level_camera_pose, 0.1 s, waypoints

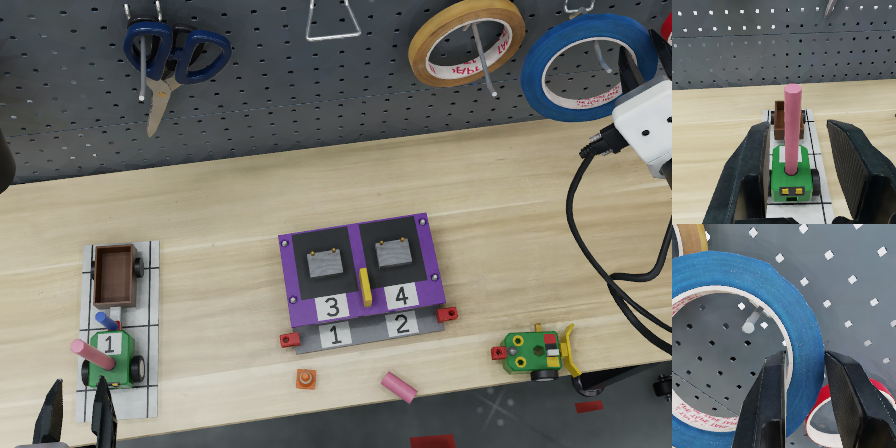R 261 546 360, -24 4 97, 72 -67 20, 21. L -225 661 88, -9 18 98, 100 0 9, 33. Camera 787, 0 94 35, 100 0 0
R565636340476504597572433520021 L444665272491518598600500509033

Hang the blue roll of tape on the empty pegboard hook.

R565636340476504597571433521010 L444665272491518598600500509032
